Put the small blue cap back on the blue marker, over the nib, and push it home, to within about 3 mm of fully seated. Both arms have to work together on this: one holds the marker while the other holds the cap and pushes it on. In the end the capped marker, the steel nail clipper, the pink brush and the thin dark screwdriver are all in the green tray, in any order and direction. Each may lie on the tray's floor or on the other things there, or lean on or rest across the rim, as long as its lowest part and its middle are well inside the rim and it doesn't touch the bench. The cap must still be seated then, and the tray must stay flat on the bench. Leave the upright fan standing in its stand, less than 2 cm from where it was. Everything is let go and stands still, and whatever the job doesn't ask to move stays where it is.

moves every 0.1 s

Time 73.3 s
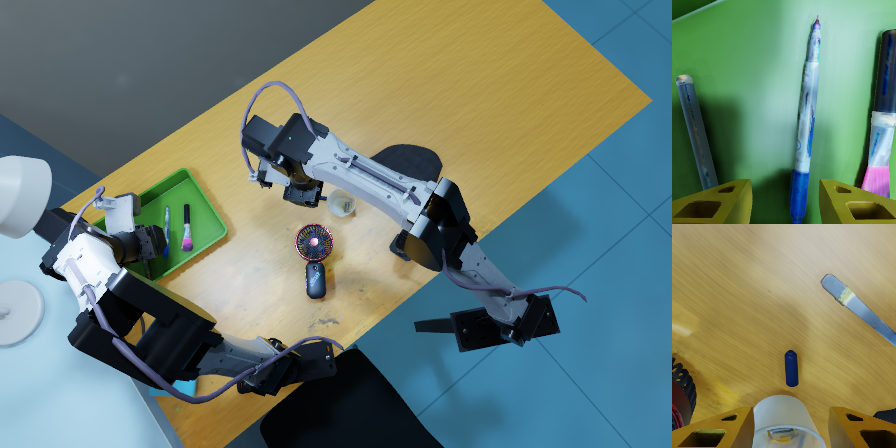C576 R484700319502600507520493598032 L401706295505593538597487518028

L507480502512505503500
L508479501512504504500
L507478501511504505500
L507478501511503504500
L506479501511503504500
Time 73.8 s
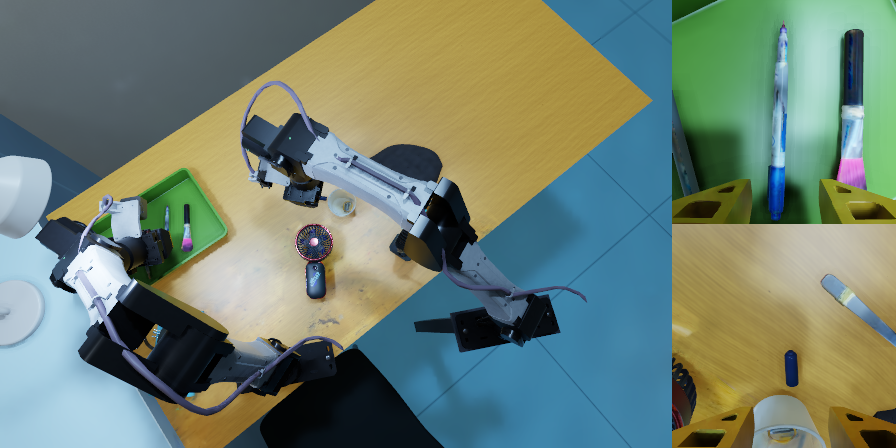C576 R484700319502600507520493598032 L405704295505589545598488513028

L505480501510503503500
L503482502508503503500
L500483503507502503500
L499484502506501503500
L498484502506501503500
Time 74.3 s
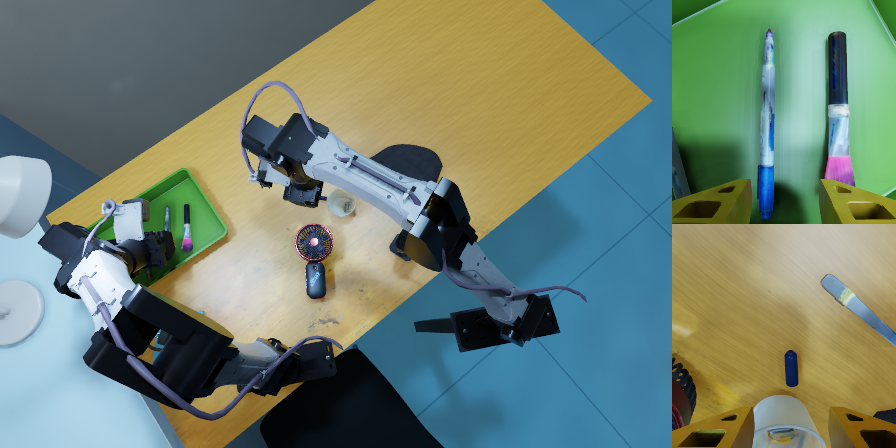C576 R484700319502600507520493598032 L406704294505587548599488511028

L498484502505501503500
L498484502505501503500
L498487502504500502500
L499492502
L500497501
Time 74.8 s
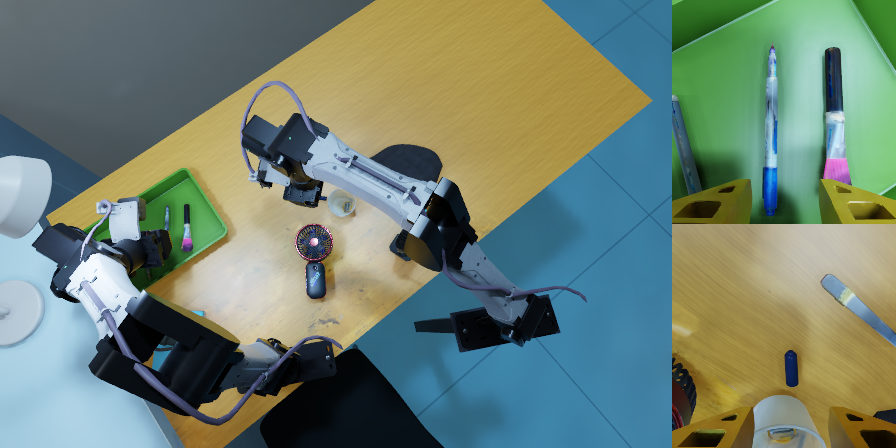C576 R484700319502600507520493598032 L406700295504585552599490510028

hold
hold
hold
R503510501497501496500 L497508506500501501500
R507520502495502493500 L494516513
R507528501495502493500 L495525516
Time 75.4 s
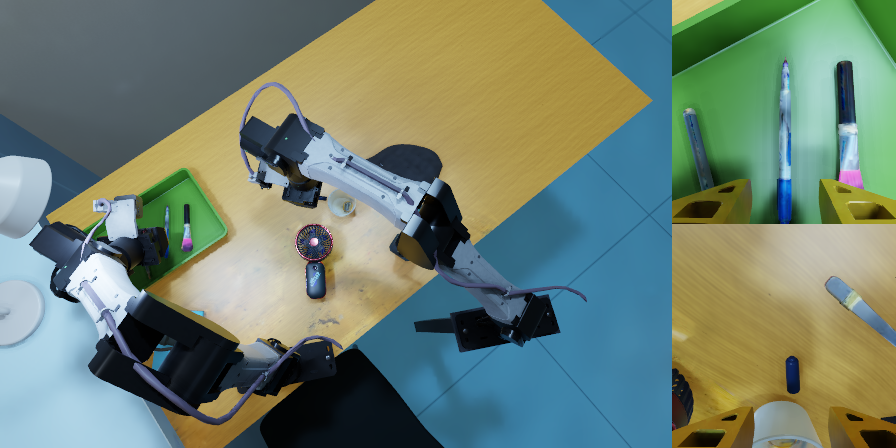C576 R484702319504600505520494598032 L404699296500584554599493510028

R507528502496502495500 L500533515497501496500
R507520502497502496500 L503533514497501495500
R507514501497502497500 L503525510497501496500
R507516500497501497500 L503521509497500497500
R507515499 L503520509498500498500
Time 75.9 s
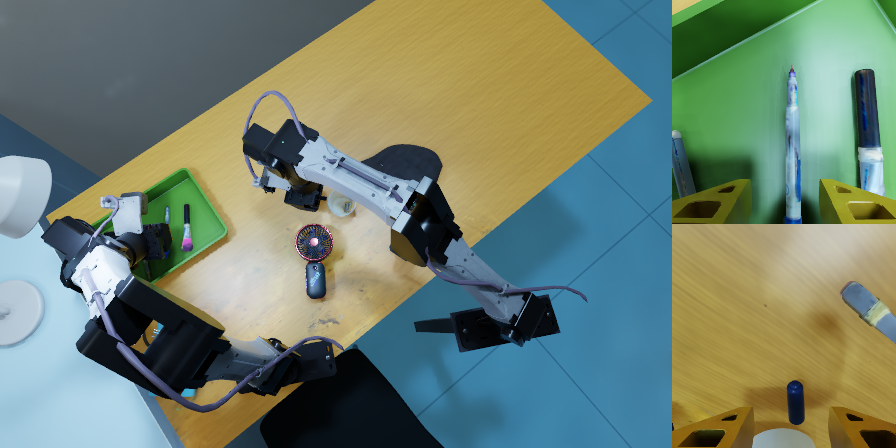C576 R485710320509600502520496598032 L402707301502584554599493508028

R507514499 L503521509497500497500
R509512498498501498500 L505522506496500496500
R507509499 L505522506496500497500
R508507498 L503520507497500498500
R506503499 L504521506497500498500
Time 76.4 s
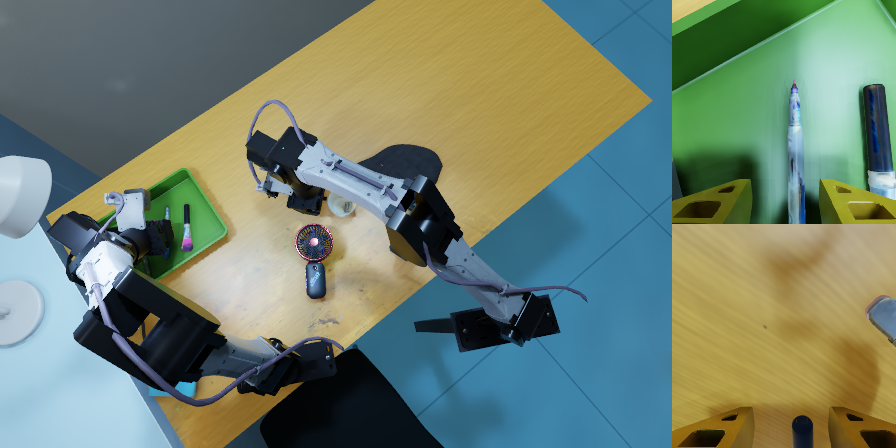C576 R485716319511599501520497598032 L402709303502583555599493508028

R506501500 L505520503496500497500
R506501500 L506518502496500497500
R506501500 L505517501496500497500
R506501500 L505516500496500497500
R506501499 L505516500496500497500
R506501499 L505515501496500497500
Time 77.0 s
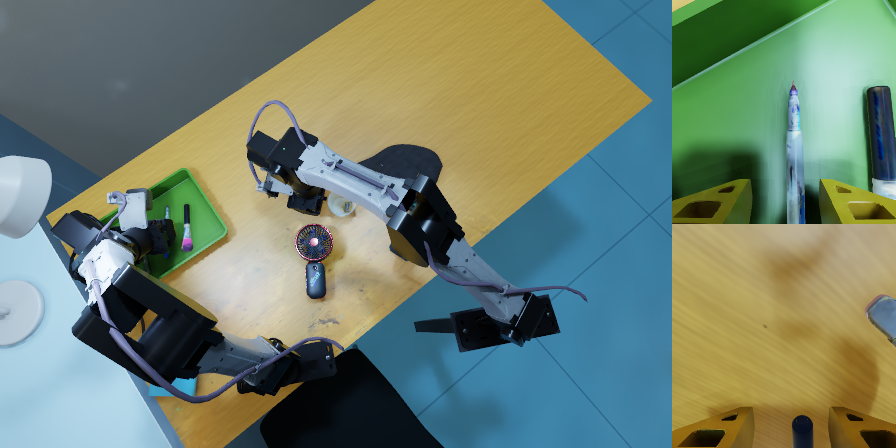C576 R485716319510599501520497598032 L402712304503584554599491508028

R506501499 L504512500497499498500
R506501500 L501507500
R506501499 L499503499
R505501499 L501503498
R505501500 L501503499
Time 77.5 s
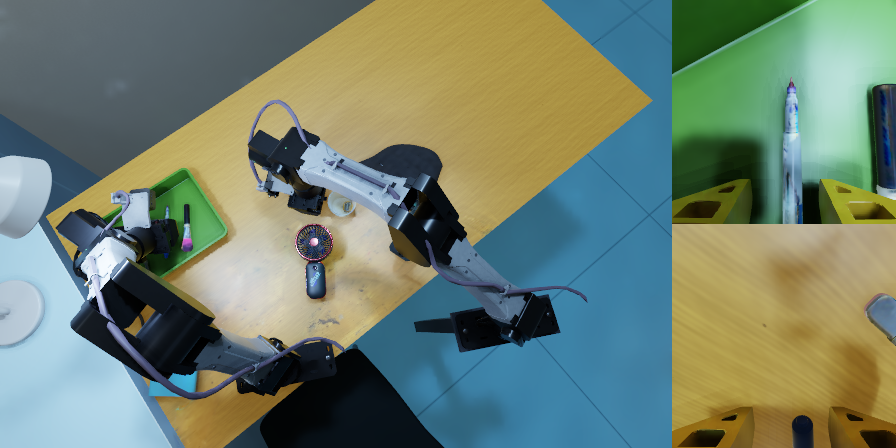C576 R485716319509600501521497598032 L403714304503585553599491509028

R504501501 L501502499
R503501501 L501502499
R503501501
R503501501
R502501501
R502501501
R502501501
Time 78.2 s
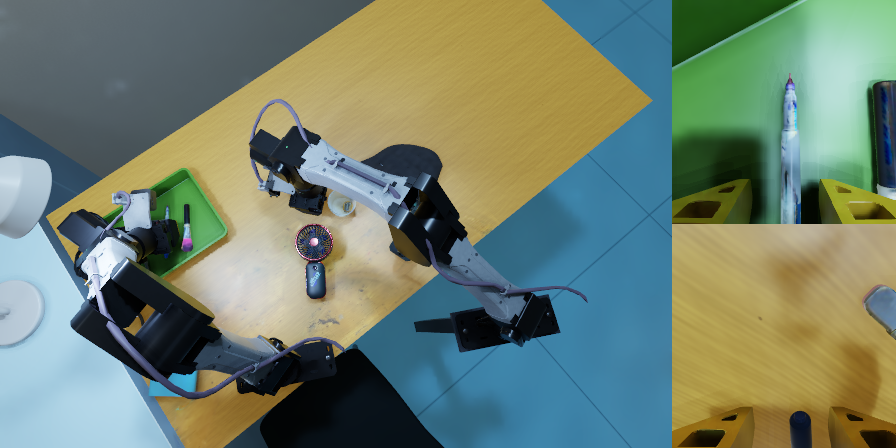C576 R486716319509600500521498598032 L403714304504585552599490509028

hold
hold
R500501500500500499489 L500500500500500500492
R500502500500500499489 L500501500500500500492
R498502501501500501487 L500501500500500500488
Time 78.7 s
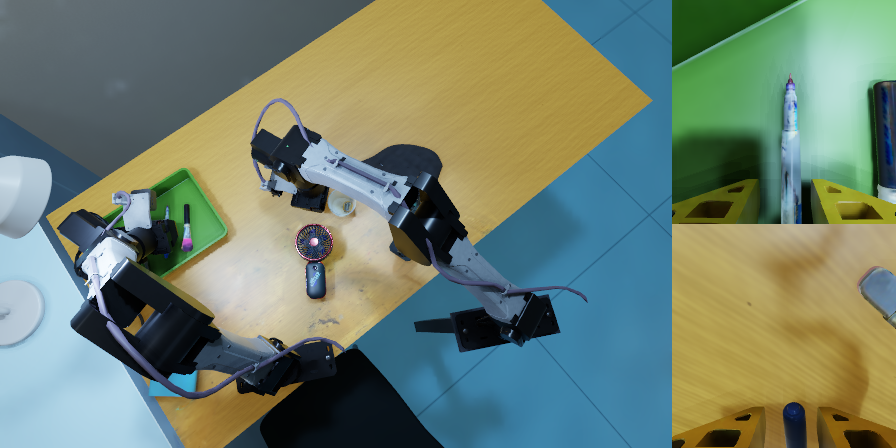C576 R488716320512599500522497598019 L403714304504585552599490509019

R495503499500500502492 L500501500500500500492
R496502498500500501483 L500501500500500500483
R497502499500500501486 L500500500500500500486
R497502500501499501492 L500500500500500500494
R497502500501499501492 L500500500500500500494
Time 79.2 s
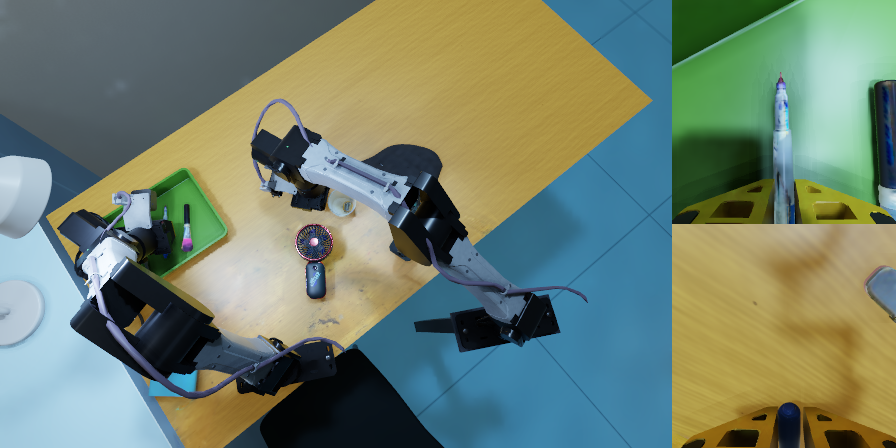C576 R488716319511599500522498598009 L403715304504585552599490509007

R497502500500500500492 L500500500500500500494
R495500502 L500489497
R493497505 L499477494
R491497507 L501467493500501500494
R490496508502500503492 L499457495502503502494
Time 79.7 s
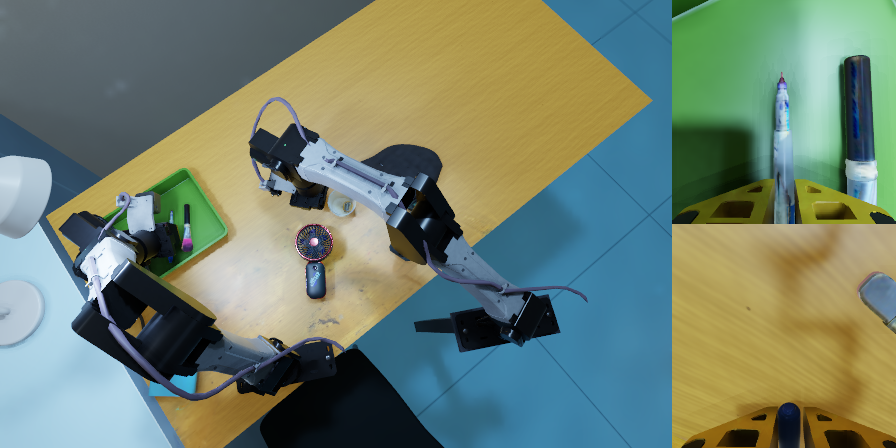C576 R487716320513599499522498598009 L407714301510587548598484509007

R489482507504500506492 L496454501504504504494
R488467506505501509492 L496455504505505505494
R487456505506501511492 L499460504505505503494
R484445505508507516492 L506466505505507501494
R481434507510514520492 L511468507505508500494
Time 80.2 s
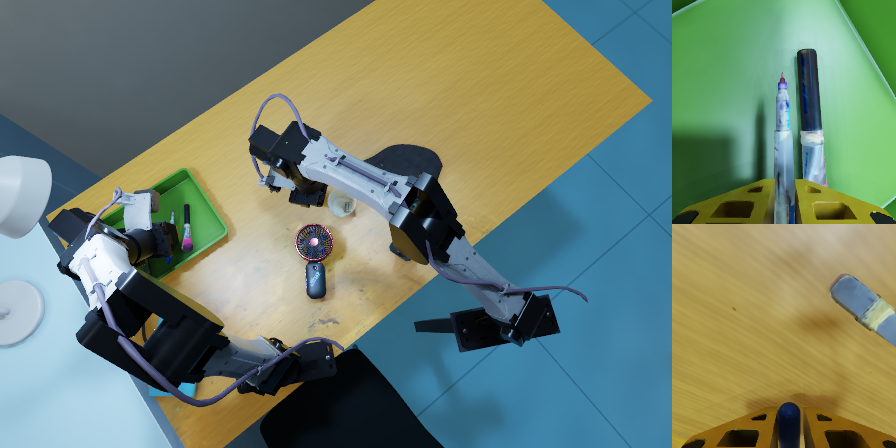C576 R486713322509600503525495597009 L411707299516588545598480505007

R480440506509520522492 L515471509506510499494
R481452505506523521492 L517472512506510498494
R484469501502525518492 L520475514506511497494
R485478500499526517492 L520477514506511497494
R484478499498526518492 L521480513506511496494
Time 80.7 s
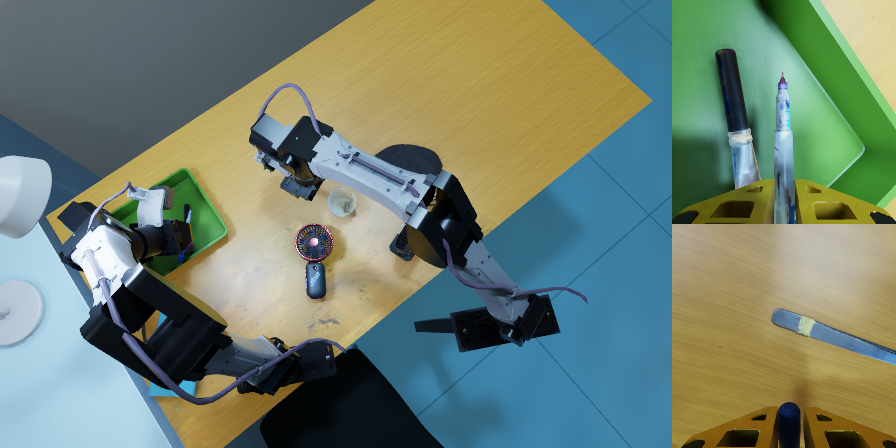C576 R482707325495599511552493585009 L420704300529587541596471495007

R483474499498526519492 L521482512505511495494
R482469500498526520492 L522483512505511494494
R482467500498526521492 L522485512505511494494
R482467500497526521492 L523488511504511493494
R483468499496525521492 L523489509503511492494
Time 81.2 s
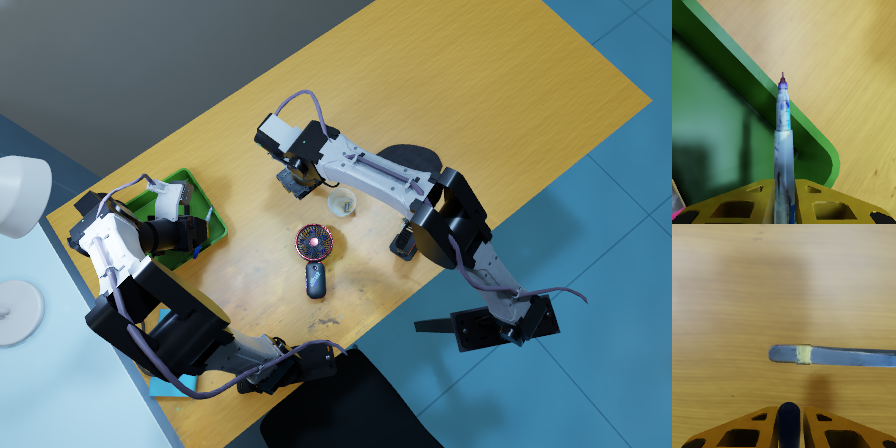C576 R479708327484598514578504563009 L431702301543584535590461483007

R483468499495525521492 L523488509504510492494
R484468498495525521492 L523487509504510492494
R484467498495525521492 L523486509504509491494
R484466498494524521492 L523486509504509491494
R484465498493524521492 L523486509504509491494
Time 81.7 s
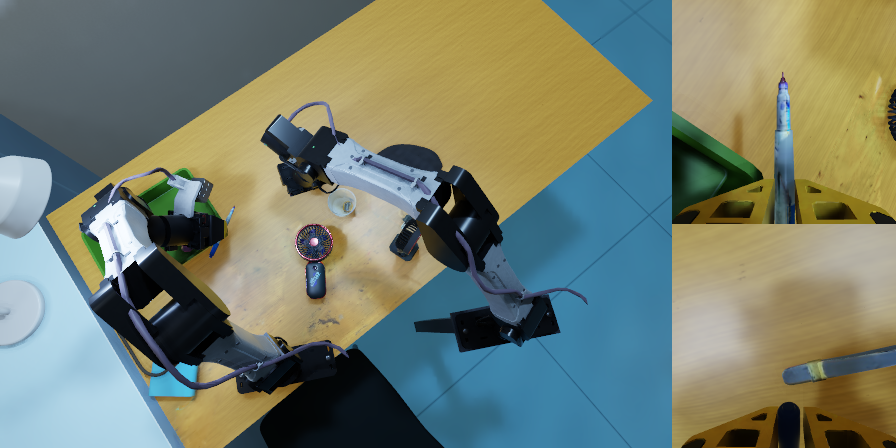C576 R477709329472595516592521534009 L441701301557578526582449475007

R484465499493524521492 L523485509504509491494
R485465499493524522492 L523485509504509491494
R485465498492523522492 L523485509504508491494
R487465497491522521492 L522485513504507492494
R487464497491522522492 L520486516504506493494
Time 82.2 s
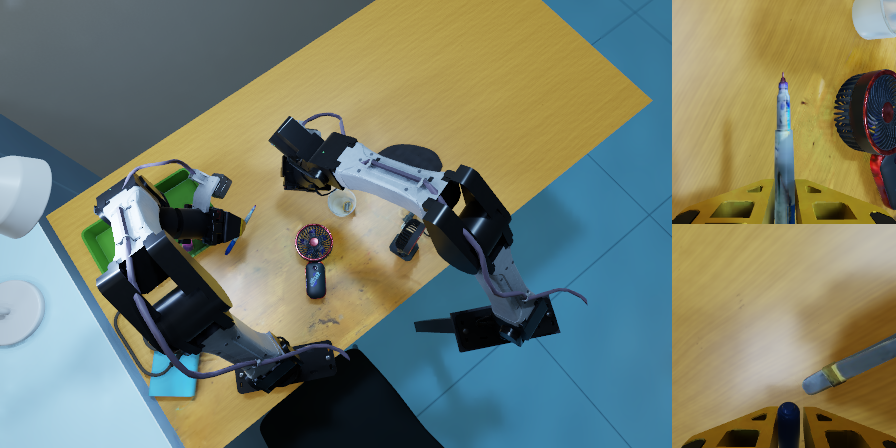C576 R475709330462590519592539502009 L451699302568572517572439468007

R487464497490522522492 L519486519504504493494
R488463496490520521492 L518487519504503494494
R488464497493514518492 L512488516504501495494
R488463496493514518492 L506489512503499496494
R487463495492516520492 L502490509502498497494
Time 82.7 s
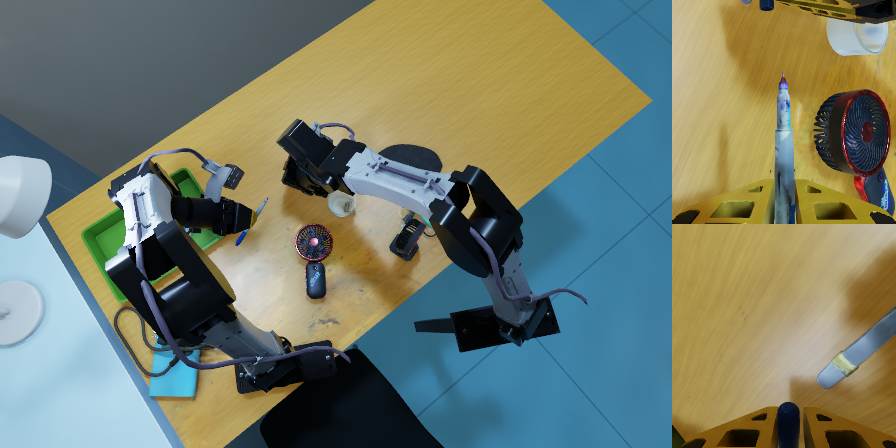C576 R474708330453586521582551475009 L456698305572568515568436464007

R485463491493513518492 L501490507502498498494
R485464489494509515492 L501490507502499498494
R484464488496505512492 L501490507503499498494
R483464487498503511492 L501492506503499499494
R482464486499502511492 L501495503
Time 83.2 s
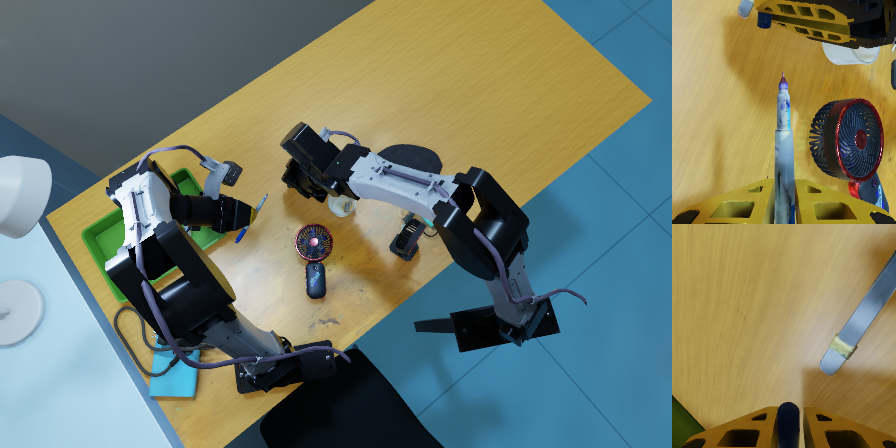C576 R474708329450584522573555459009 L457697307572567517568436464007

R481464484500501512492 L500497502
R483465486500500511492 L500497502
R485465490501499509492 L500498501
R486465492502498508492
R486465493502497508492
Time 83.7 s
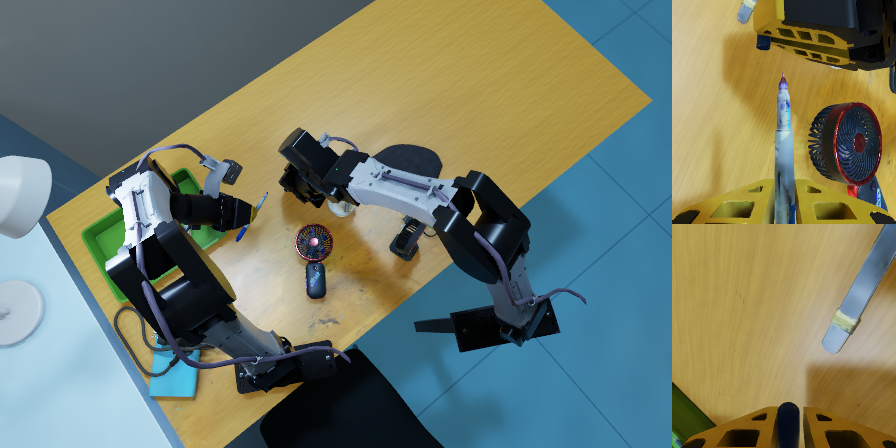C576 R473708326448583522570556456009 L457696307573567517567436464007

R486465493502497508492
R486465493503496508492
R487469494503497507492
R491478497502498505492
R494489500501499503492
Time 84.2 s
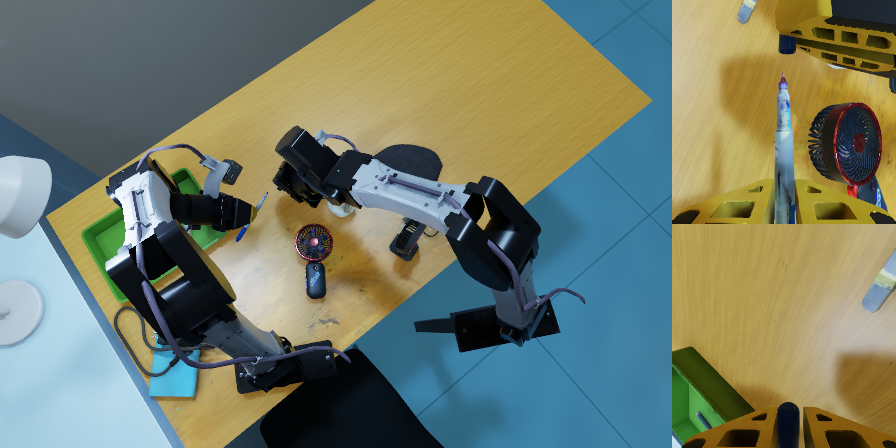C576 R470700324443579523568560459009 L457696307573567517567436464007

R497496502
R497497502
R497497503
R498498503
R499500502
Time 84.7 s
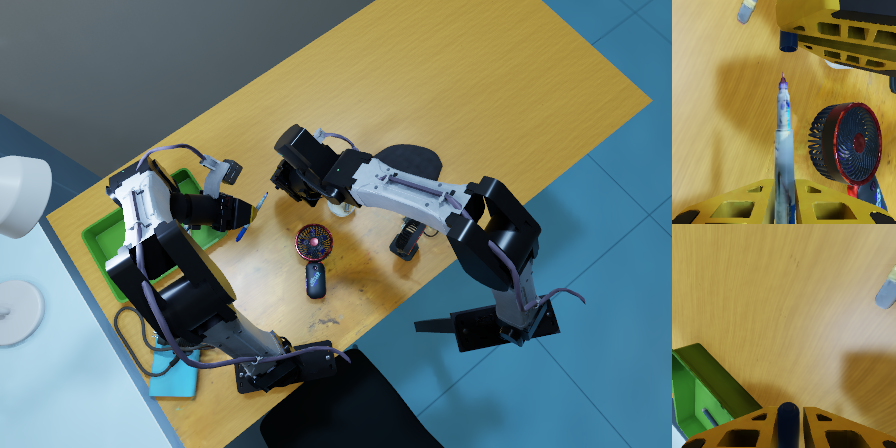C576 R469698325442578523567562459009 L457696307573567517567436464007

R500502501
R501502501
R501502501
R501502500
R500502500
R500502500
R500502500
hold
R500502500
R495498500
R490493500
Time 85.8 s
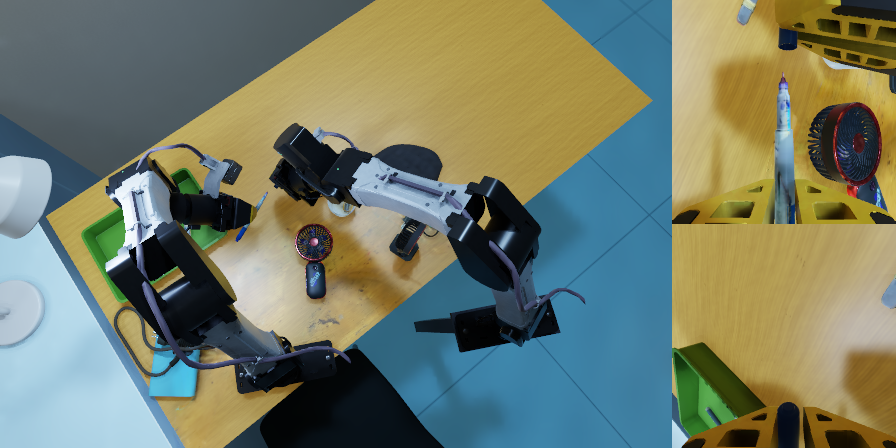C576 R468697325441578523566563459009 L457696307572567517568436463007

R490495497
R492505492
R498514491497499497492
R501516494497500496492
R502516496498500496492
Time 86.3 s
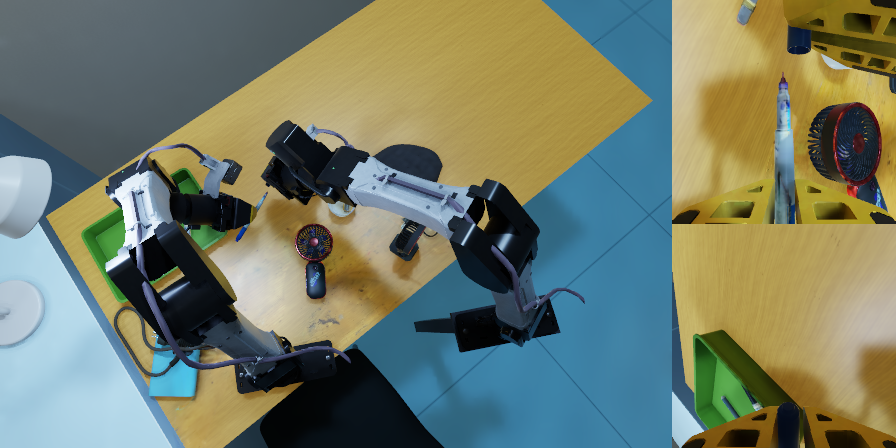C576 R465693324439576523565564460009 L457696307572567517568436463007

R502515497498500496492
R501515497498500497492
R501515497498500497492
R501514497499500497492
R501511498
R501506499
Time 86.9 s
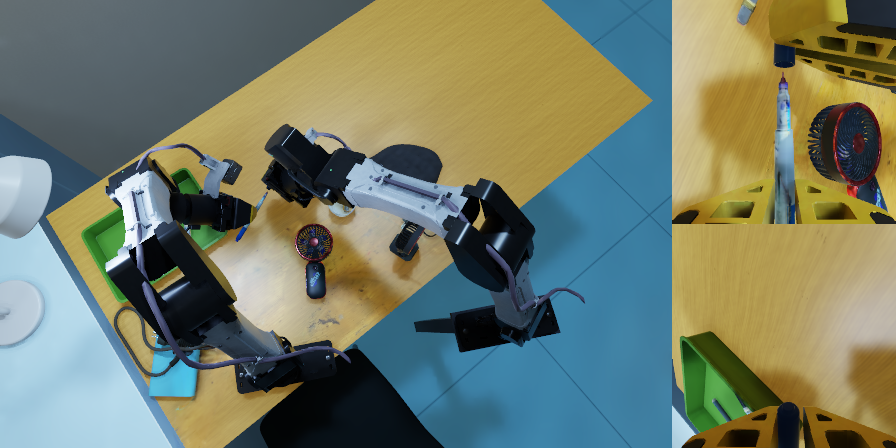C576 R465696323441578522567562459009 L457696307572567517568436463007

R502504500
R502503500
R502503500
R502502500
R502502500
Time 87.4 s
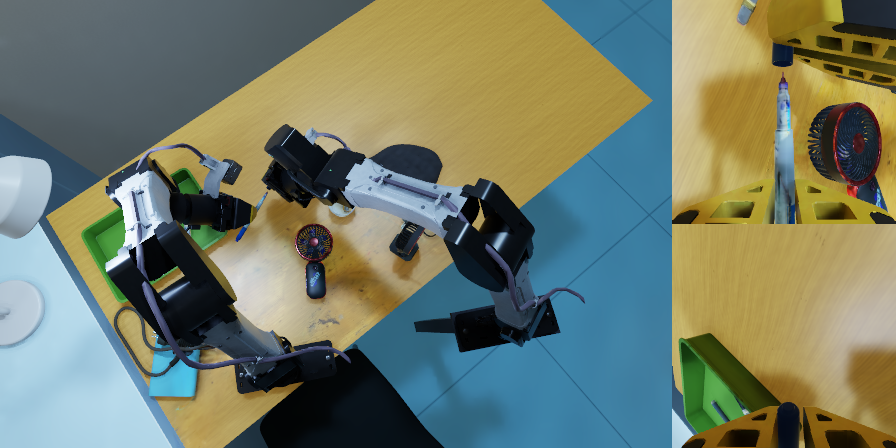C576 R465696323441578523567562459009 L457696307572567517568436463007

R501502499
R501502499
R501502499
R501502499
R501502499
R501502499
R501503499
R502503498
R501503498
R500500498
R498498499
R498498499
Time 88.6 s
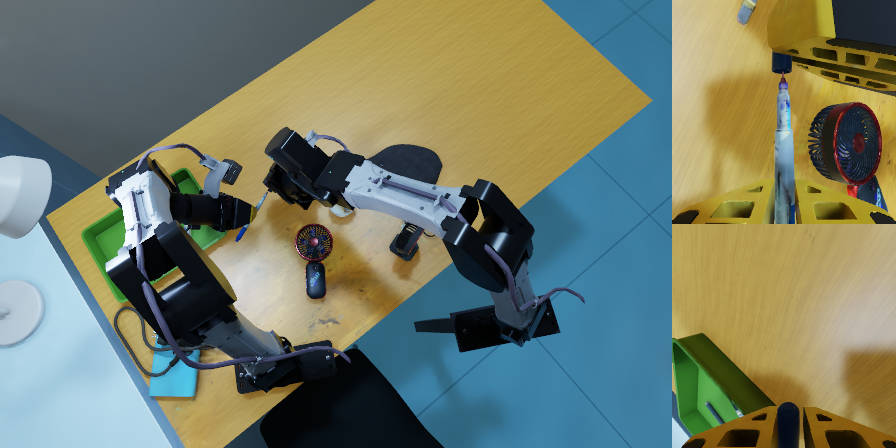C576 R466697323442578522568561459009 L457696307572567517568436463007

R498498499
R498498498
R498498498
R498498498
R497498497
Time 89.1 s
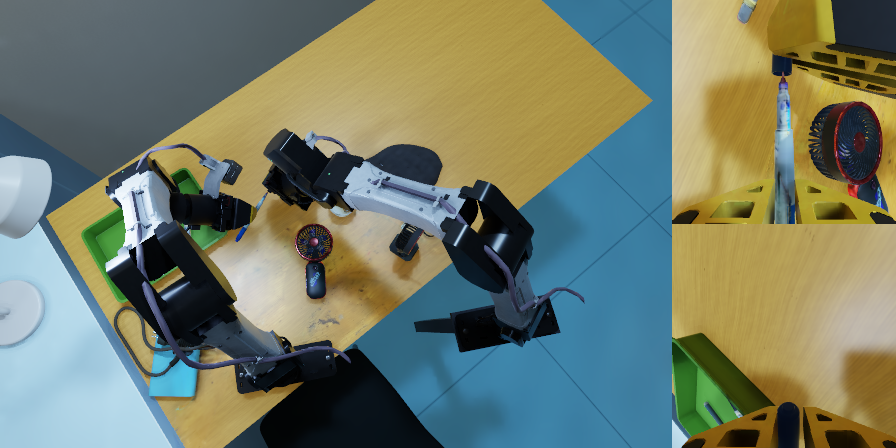C576 R466697322443579523568561459009 L457696307572567517568436463007

R497498496
R496498494
R495498493
R492497489
R491497486
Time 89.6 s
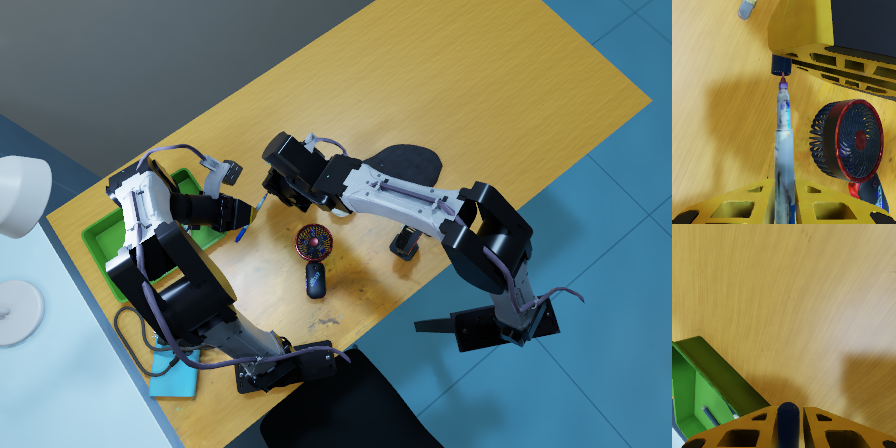C576 R466698322444579524568561459009 L457696307572567517568436464007

R489497484 L500498501
R490496485498498503492 L501498501
R489496483497497503492 L501498502
R487495480497496503492 L501497502
R486495478497496503492 L501497502
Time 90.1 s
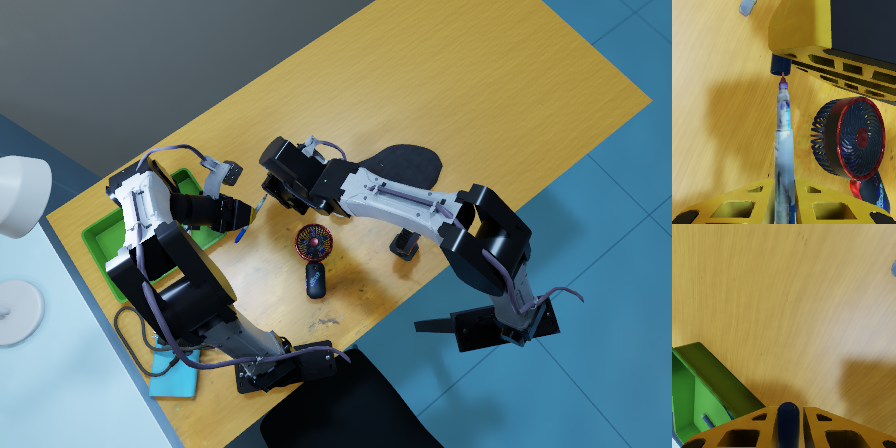C576 R465698322446579528567561458009 L456696307572568516568437464007

R485495476497495504492 L501497502
R484495475496495504492 L501498502
R485495475496494504492 L501498502
R485495475495493505492 L501498502
R485495475495492505492 L501498502
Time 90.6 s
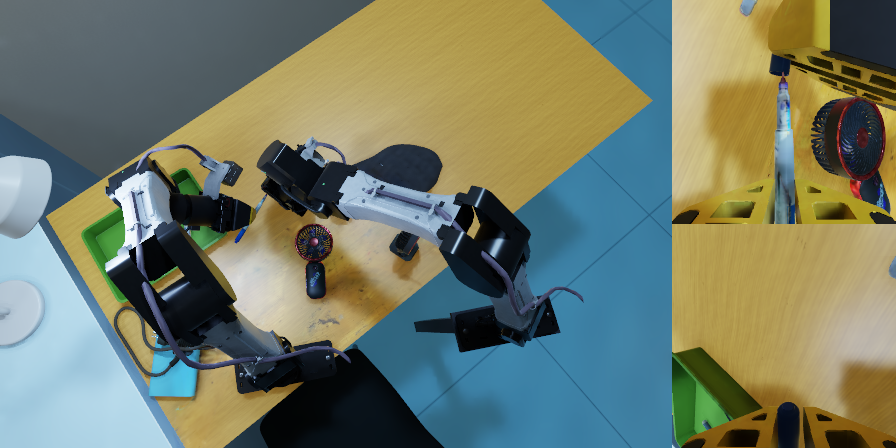C576 R465698321447579530567561457009 L456696307572568516568436464007

R485495475495492505492 L501498502
R486494479495493505492
R487494480495493504492
R488494480496493504492
R488494481496493504492
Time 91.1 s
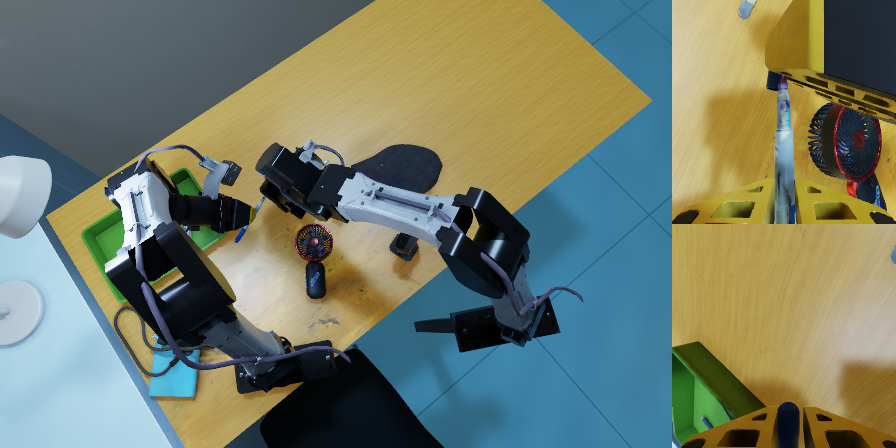C576 R465698320447579530567561457009 L456696307572567517568436464007

R489495483496494504492
R489494483496494504492 L501499502
R489494483496494504492 L501499502
R489494483496493504492 L501499502
R489494483496493504492 L501500502
R489494483496493504492 L501500502
R489494483496493504492 L501500502
R489494483496493504492 L501499502
R489494484496493504492 L501499503
R489494483496494504492 L501499503
R494494491496494504492 L501499503
R497494497496493504492 L501499503
R498494499496493504492 L501499503
R500494503497494503492 L501499503
R502494507498495503492 L501500503
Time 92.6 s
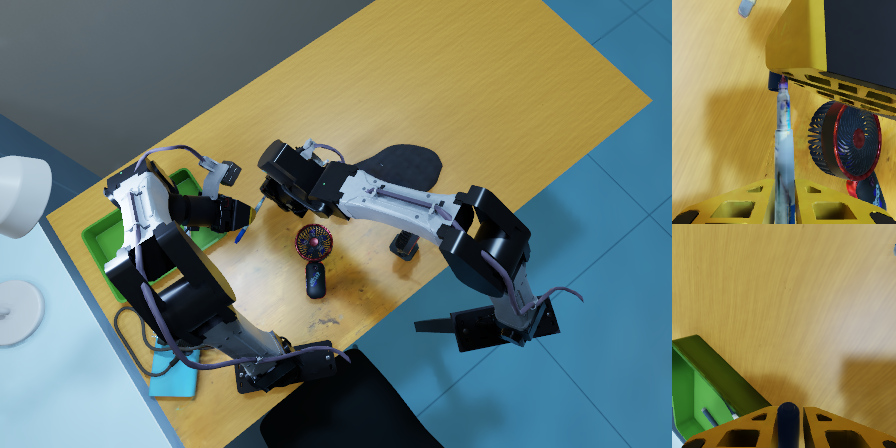C576 R465698320444579525567561457009 L456696306572567517568436465007

R503494509499496502492 L501500502
R504494511500497502492 L501500502
R505494513
R506495514
R507495516
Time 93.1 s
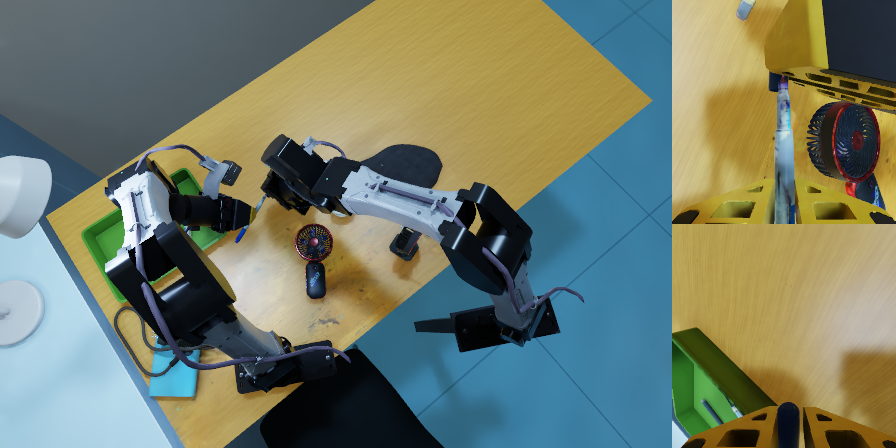C576 R465698320442579522568561459009 L457696307573567517568436464007

R508495518
R508495517
R507495517
R507495516
R507495516502502500492
R507495516502502500492
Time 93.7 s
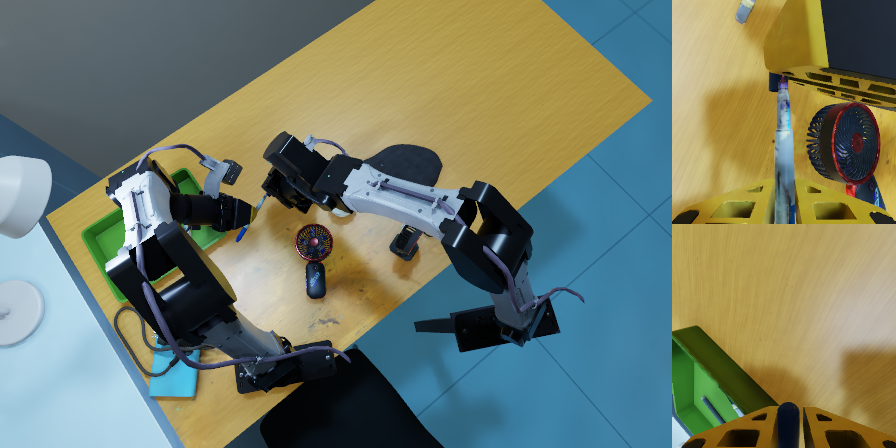C576 R465698321441579520568561459009 L457696307573566517567436464007

R507495516502502500492
R506495516503503499492
R505496514503503499492 L498501499
R504495512503503499492 L498502498
R502496511503503500492 L497502498
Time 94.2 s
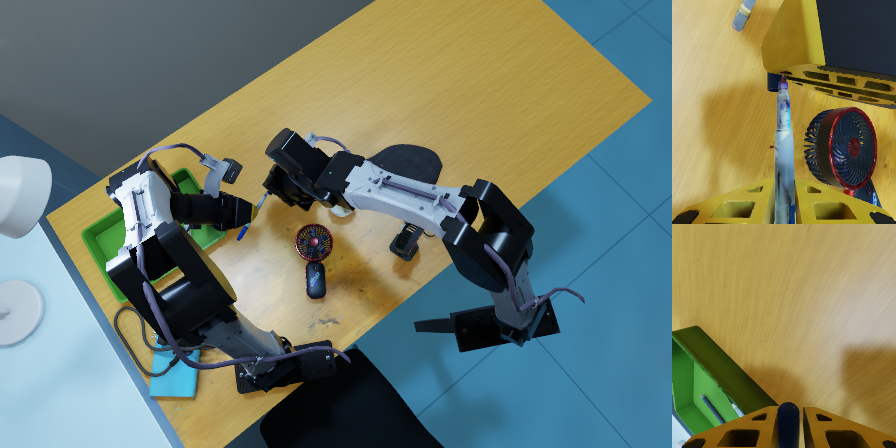C576 R466698321441579519568561460009 L457695308574565518567435463007

R502496510502503500492 L497502497
R502498508 L497502497
R502499506 L497502497
R502500504 L497503497
R501500503 L497502497
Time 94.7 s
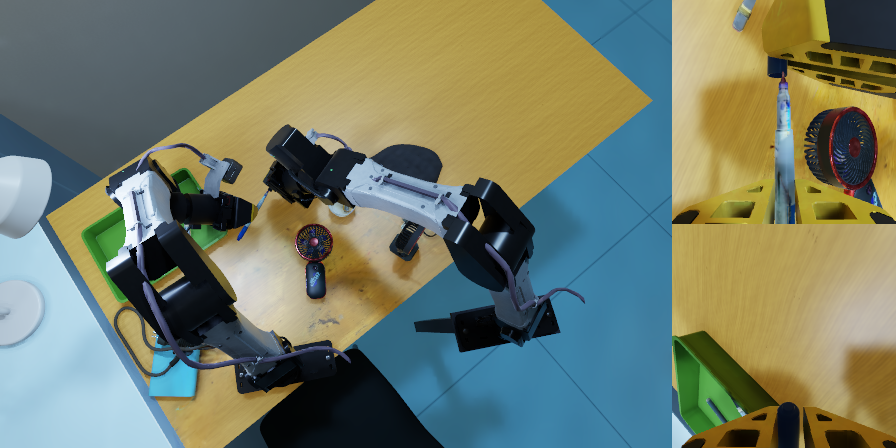C576 R466697323441578521568562460009 L457695308573566518567435463007

R501500502 L497502497
L498502498
hold
hold
hold
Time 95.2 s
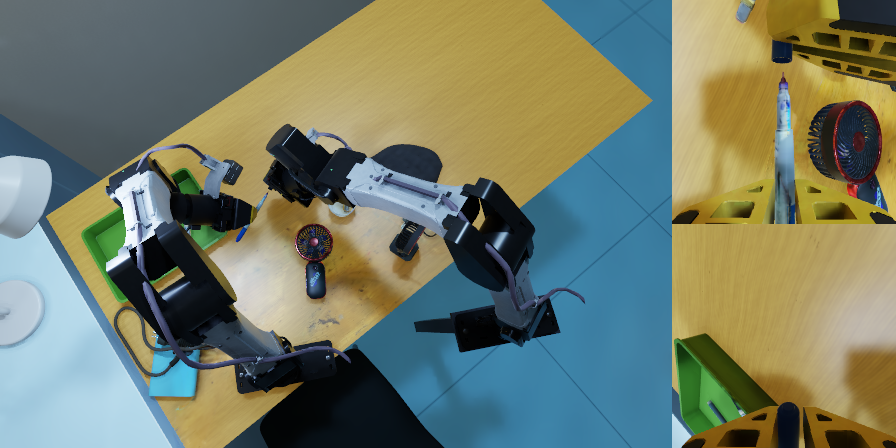C576 R466697324441578522567562459009 L457696307572567517568436463007

hold
R499501498
R499501497
R498501496500499500492
R497501495
R497501494
R496501493
R496501493500498500492
R496501492
R495501491
R494501490
R493501487
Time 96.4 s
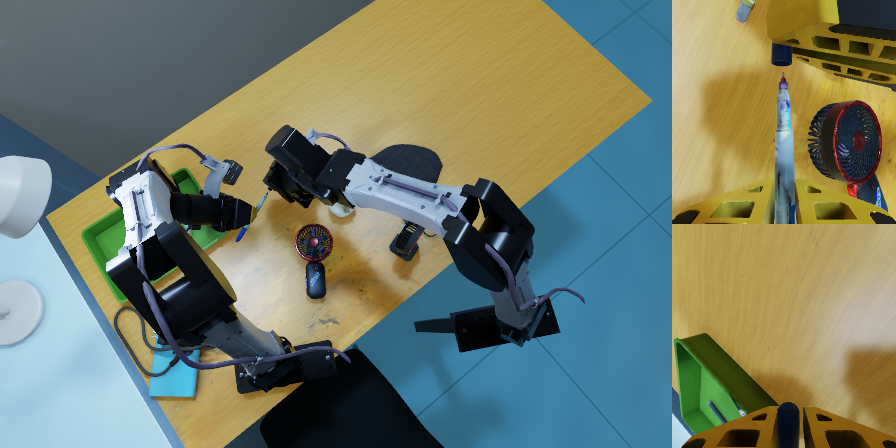C576 R466697323442578522567562459009 L457696307572567517568436463007

R492501486
R491501484
R491501483
R493501486
R493501486
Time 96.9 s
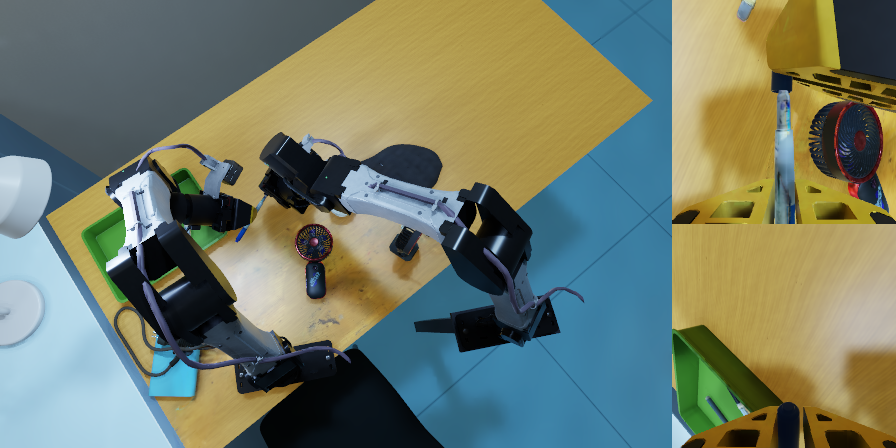C576 R464697320442578522567562459009 L457696307572567517568436463007

R492501484
R491501482
R492501482
R493502484
R493502484
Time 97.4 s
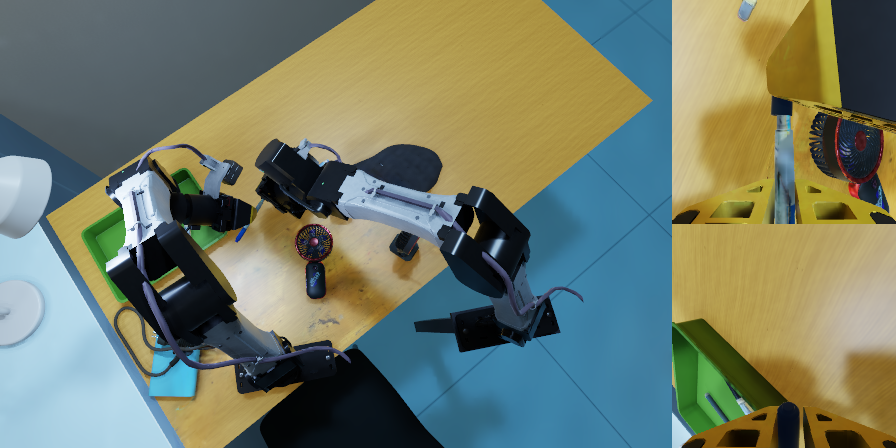C576 R462696318442578523567562459009 L457696307572567517568436463007

R494502485499497500492
R494501485499496500492
R494501485499496500492
R494501485499496500492
R494501485499496500492
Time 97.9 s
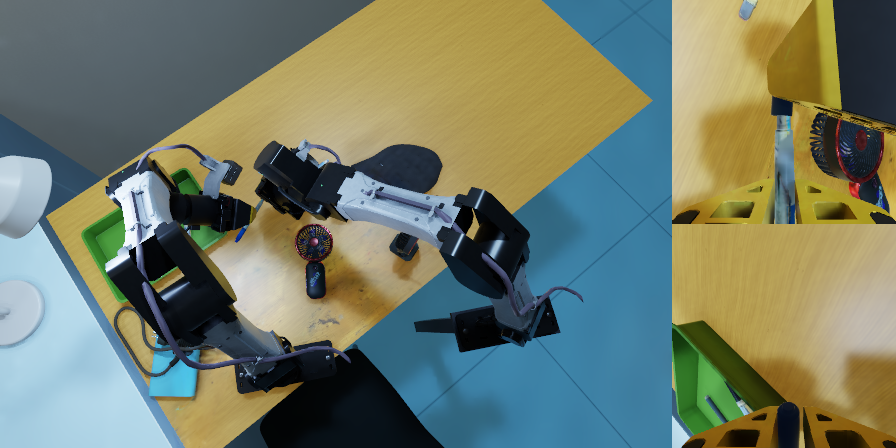C576 R462696318443578524567562459009 L456696307572568517568436464007

R495501487498496500492
R496501489498497501492 L501499501
R498501492498497501492 L501499501
R498501492498497501492 L501499501
R498501492498497501492 L501499501
R498501493498497501492 L501499501
R498501493498498501492 L501499501
R498502493 L501499501
R499502493 L501499501
